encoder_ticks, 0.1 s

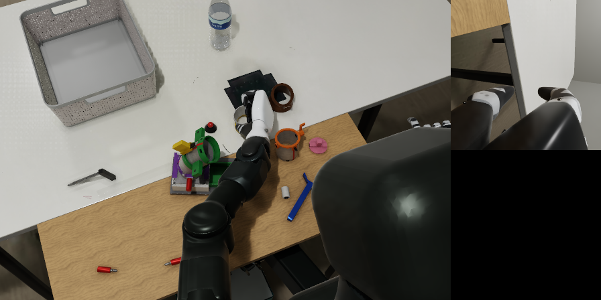R joints 7 -27 -22 -17 -75 -2 12, 392 -464 106, 87 -8 -49, 48 -14 87, 27, tips -21 52 217, -14 94 211, -21 60 145, -42 70 137, -64 81 133. L joints -70 -9 -78 60 81 10 -13, 602 -121 57, 59 12 -79, 50 -83 25, 57, tips 22 77 187, 16 152 183, 26 99 132, 45 106 120, 66 117 112. Camera -4 184 1107, 44 -18 -88, -38 -93 0
2126,1736,1796,1852,1198,2025,2179,27,-21,52,217,-14,94,211,-21,60,145,-42,70,137,-64,81,133,1257,1950,1158,2734,2974,2162,1902,57,22,77,187,16,152,183,26,99,132,45,106,120,66,117,112

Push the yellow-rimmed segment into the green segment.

2126,1736,1796,1852,1198,2025,2179,35,-21,52,217,-14,94,211,-21,60,145,-42,70,137,-64,81,133,1256,1950,1158,2734,2974,2163,1902,11,22,77,187,16,152,183,26,99,132,45,106,120,66,117,112
